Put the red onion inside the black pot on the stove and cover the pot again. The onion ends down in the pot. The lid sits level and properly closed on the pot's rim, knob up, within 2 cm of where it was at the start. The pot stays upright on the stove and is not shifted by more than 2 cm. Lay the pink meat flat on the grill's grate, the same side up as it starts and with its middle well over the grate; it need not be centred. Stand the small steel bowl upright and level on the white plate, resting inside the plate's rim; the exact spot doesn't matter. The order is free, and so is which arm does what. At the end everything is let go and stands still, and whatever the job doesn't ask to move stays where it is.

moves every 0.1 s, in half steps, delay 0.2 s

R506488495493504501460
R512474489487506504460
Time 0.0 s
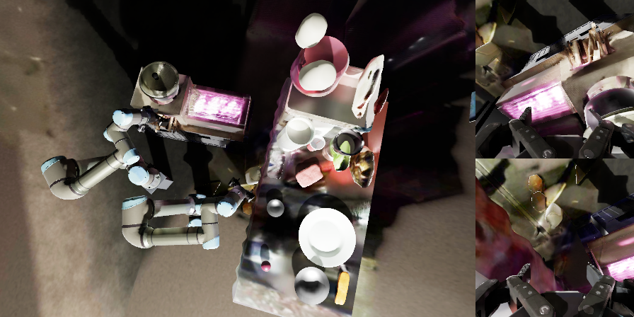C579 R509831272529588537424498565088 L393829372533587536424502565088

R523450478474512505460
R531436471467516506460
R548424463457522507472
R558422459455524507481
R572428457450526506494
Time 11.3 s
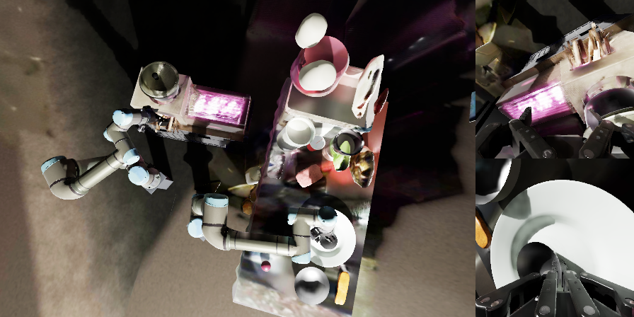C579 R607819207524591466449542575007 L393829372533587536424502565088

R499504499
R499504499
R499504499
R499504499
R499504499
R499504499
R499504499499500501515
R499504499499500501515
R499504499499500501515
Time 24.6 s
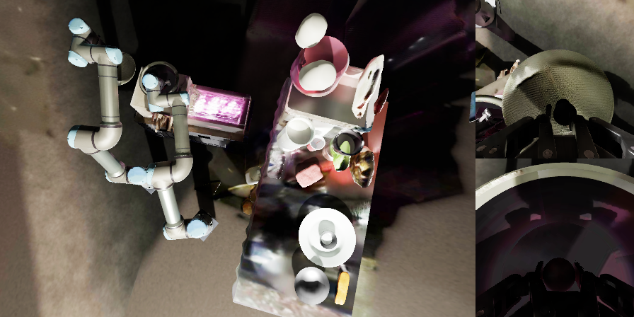C579 R378862435491591540597500523050 L322816442500600500424500565027

R500500500500500500518
R500500500500500500518
R500500500500500500518
R500500500500500500514
hold
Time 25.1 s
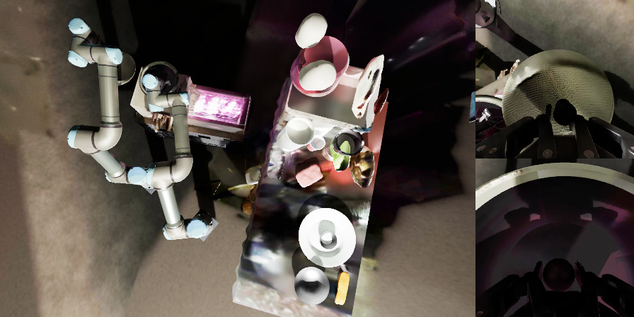C579 R378862435491591540597500523067 L322816442500600500424500565027

hold
hold
R500474497503500500519
R500446494507500502520
R502404490514500503519
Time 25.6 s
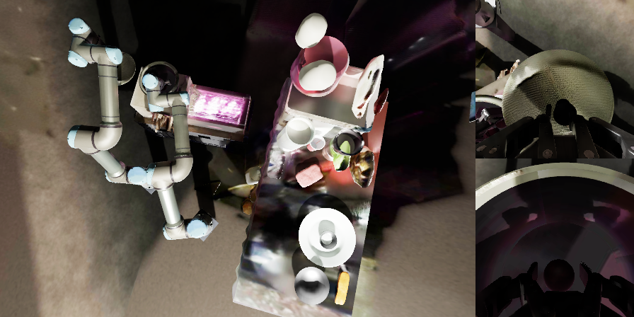C579 R378862435491591540597500523068 L322816442500600500424500565027

R503380486518500505507
R508366471521500505500
R513360458522500506500
R536372433520496501500 L520500498
R556386420516492496500 L538500494
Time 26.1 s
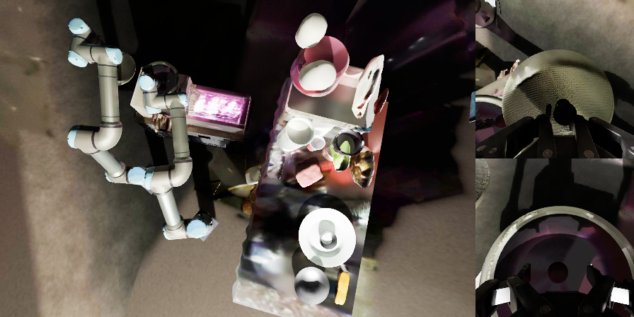C579 R379836430488585552597500523087 L322816442500600500424500565027

R591426407508484485500 L578502487
R609454406504480477500 L600502483
R628478405498476472500 L631504479
R629482406498476472500 L641502478
R629486406495476472500 L651504474
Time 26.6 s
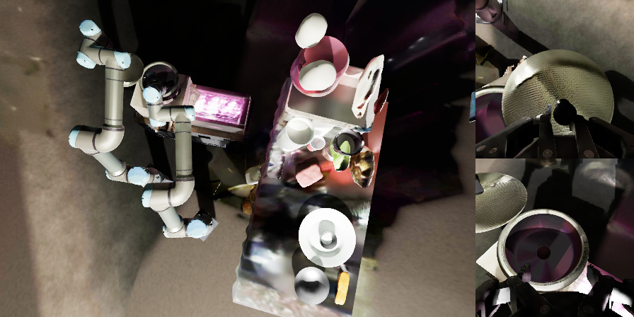C579 R395820413490582556594489533087 L337817440500600500424500565027

R628488405495476472500 L649504475
R627486408494476473500 L639510476
R629486406494476473500 L629516480
R629486406494476473500 L583538486
R628488405494474473500 L543556493
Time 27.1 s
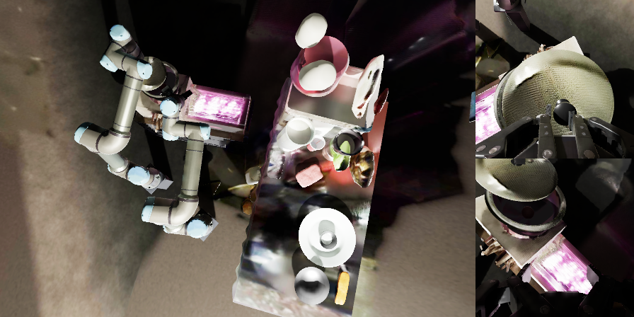C579 R427817389499586551579469553087 L373819434500600500424500565027

R629488406492474474500 L506554497
R626488406492474474500 L504538499
R626488406491474476500 L500526500
R626488406491474476500 L500524500
R628488405491474476500 L499512499
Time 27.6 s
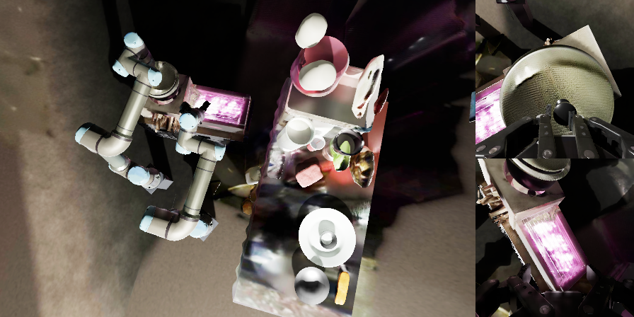C579 R456815368508588546559458569087 L378830433500600500424500565027

R626488406489474474500
R626488406489474474500
R628488405488474476500
R628490405489474477500
R626490406487474477500
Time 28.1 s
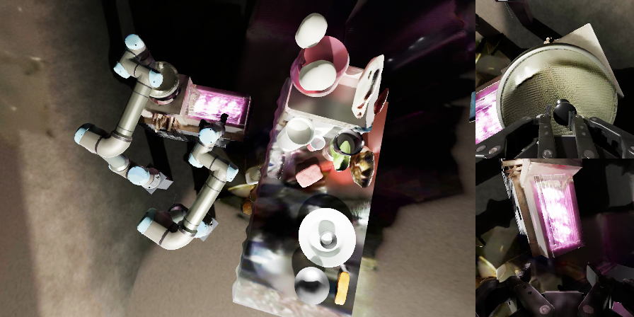C579 R483812349516589542537455582087 L378831433500600500424500565027

R626492406487474477500
R626490406487474477500
R628490405487474477500
R628492405485474478500
R625494405485474478500
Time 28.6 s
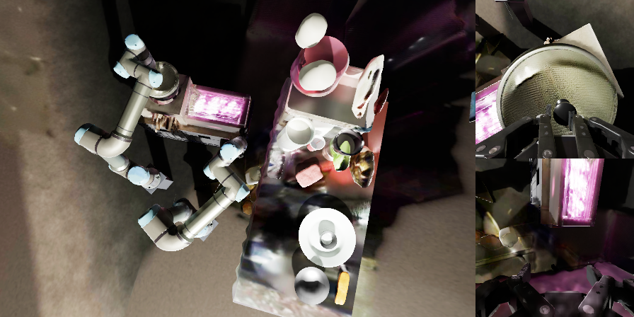C579 R512810327524590537511460591087 L378831433500600500424500565027

R626492406485474478500
R629494406484474480500
R629494406484474480500
R627494408484474480500
R627496408482474478500
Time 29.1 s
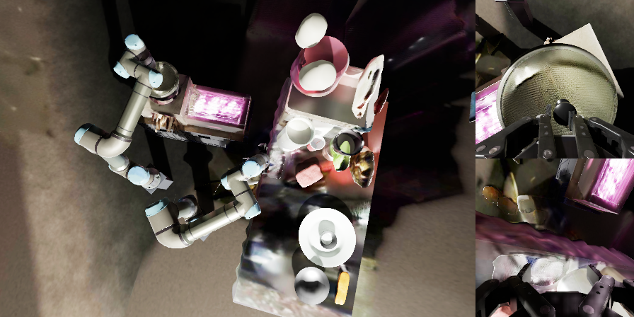C579 R543808303533589531483474595087 L378831433500600500424500565027

R629496406481474480500
R628496405481474480500
R616496413482476484500
R606498423483480485500
R577498444489486488500
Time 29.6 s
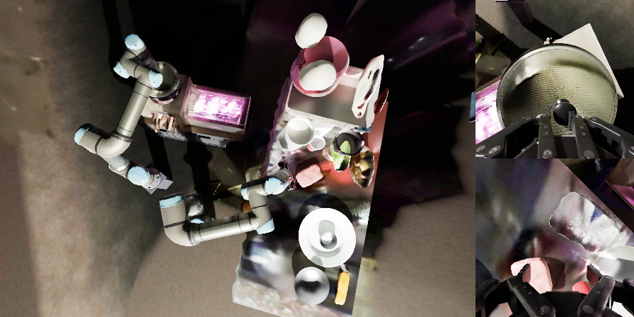C579 R569808284540588526462490592087 L378831433500600500424500565027

R556500461492490491500
R526498481496494496500
R513500491
hold
hold
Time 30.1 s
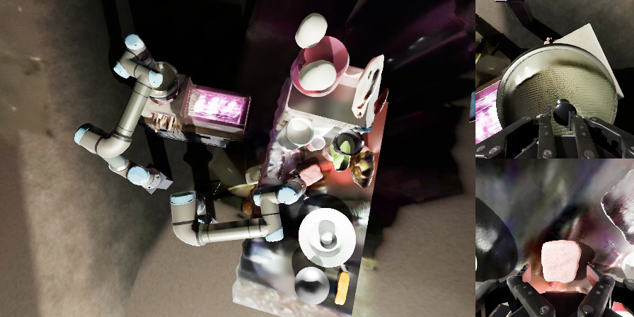C579 R583808274544587523453500588087 L378831433500600500424500565027

hold
R499518501 L500500500500500500535
R497534506 L500500500500500500535
R494560508 L500500500500500500535
R493568510500498500500 L501500501500500500527
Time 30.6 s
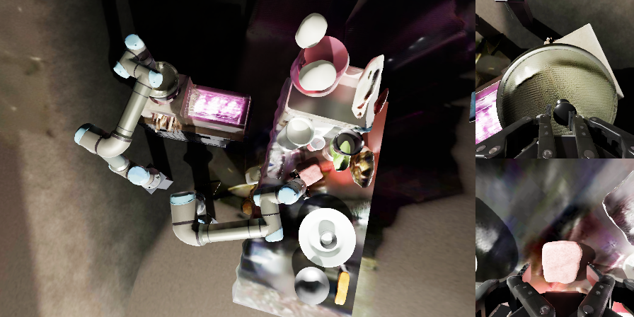C579 R583811274544587523453500588087 L378831433500600500424500565036

R496566507 L501484501500500500515
R500550506 L501468501
R511532509 L496438496
R519522515 L489422488
R526512516 L474420472
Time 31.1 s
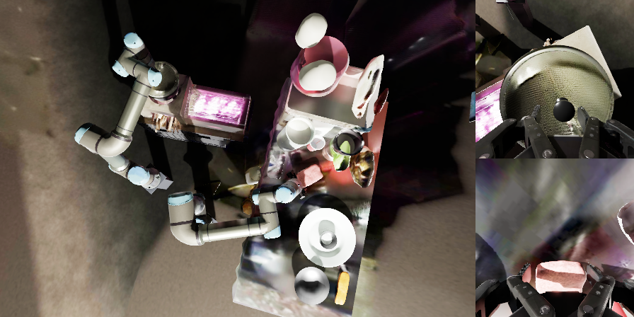C579 R583823275544587523453500588087 L378826433500600500424500565063

R528504515 L463432461
R517498509 L466454461
R508500506 L474466469
L488486487
L495494494
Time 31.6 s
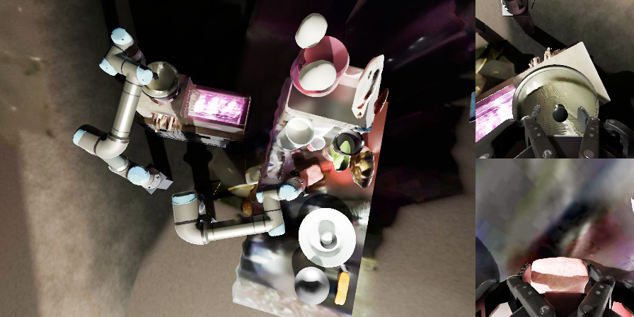C579 R587824278544587523453500588087 L372812426500600500424500565063

hold
hold
hold
R500498500500500500460
R500498500500500500460
R500500500500500500460
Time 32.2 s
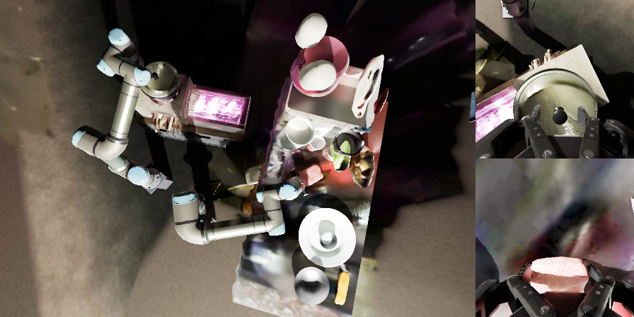C579 R587825278544587523453500588087 L371811425500600500424500565063

R499504499501500501460
R500504500501500501460
R500504500501500501460
hold
hold
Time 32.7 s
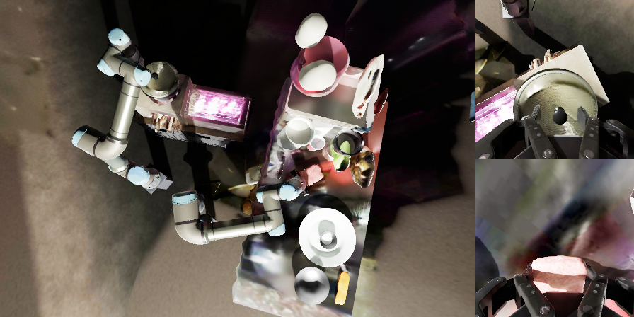C579 R588824278544586524453500588077 L371811425500600500424500565063

hold
R499482499
R499462499
R494424500
R491402503
R446414510499492499490
R400444517497486500490
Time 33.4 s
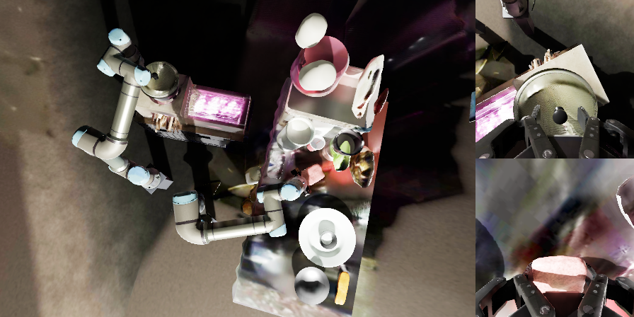C579 R587814278543587524453499588077 L371811425500600500424500565063

R359478522496482501490
R353492525497482503490
R352504535499480501490
R353502542499480501490
R358500559499480501490
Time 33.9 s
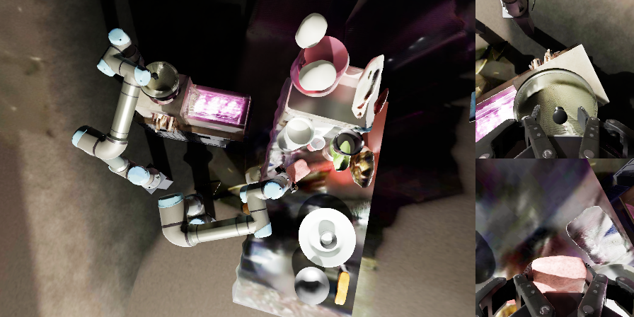C579 R562808282539588527443500582077 L371811425500600500424500565063

R362500569499480501490
R376502587499480501490
R384506595499480501490
R396520606499480501490
R400532607500480500490
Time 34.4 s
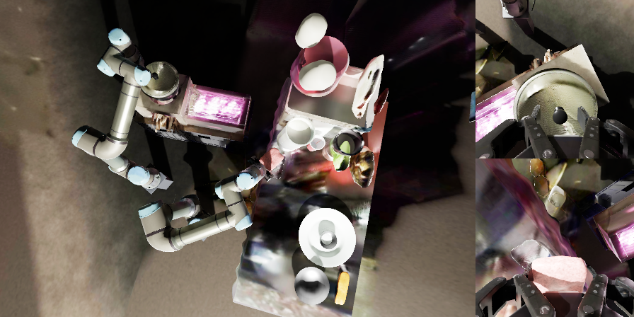C579 R529809300532589532430500571077 L371811425500600500424500565063

R410546612500480500490
R414554613500480500490
R420562614500482500490
R423564614501482499490
R426566614501482499490
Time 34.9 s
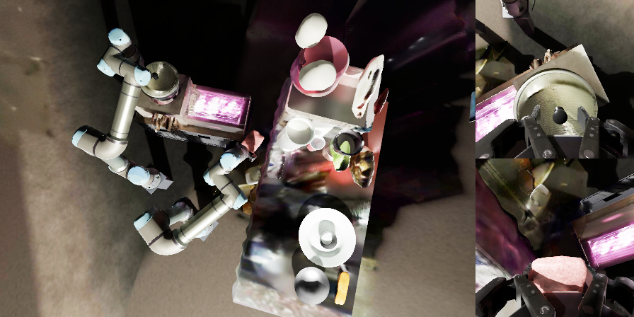C579 R510818323527589536420499560077 L371811425500600500424500565063

R429568614501480499490
R427568612500480500490
R427570612500480500490
R426568614501480499490
R429566614503482497490
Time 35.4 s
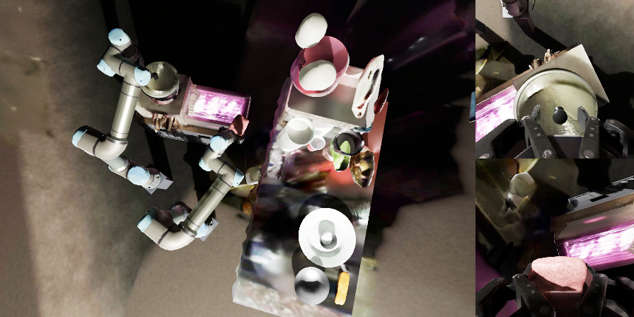C579 R491836352520589541411499546077 L371811425500600500424500565063

R429566614503482497490
R429566614501482499490
R427564615504480499490
R427566615504480499490
R427566615504480499490
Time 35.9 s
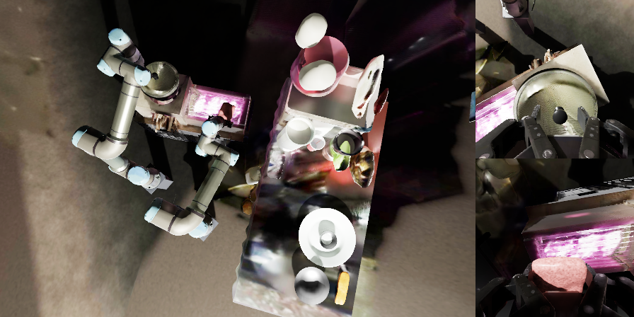C579 R475852378515588545405499533077 L371811425500600500424500565063

R427566615503480497490
R439576599503484497490
R449586580503488497490
R473590544501494499490
R487586521
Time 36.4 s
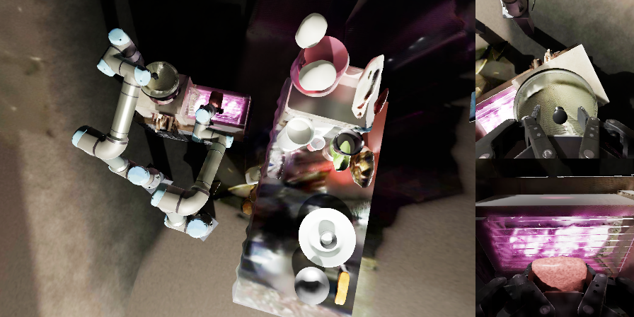C579 R460869401509587548402500519077 L371811425500600500424500565063

R500566500
R500548500
R500528500
R500528500
R500514500
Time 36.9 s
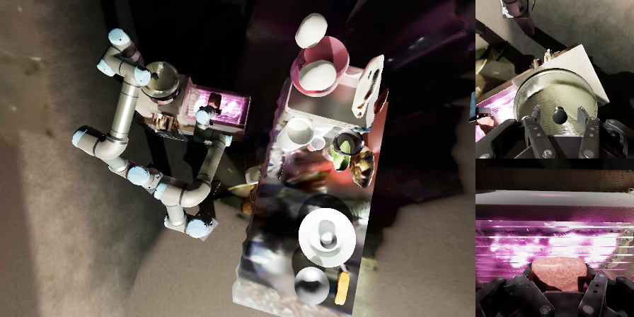C579 R458883404509587549402500518077 L371811425500600500424500565063

R500506500
hold
hold
R501498501501500499514
R501498501501500499511
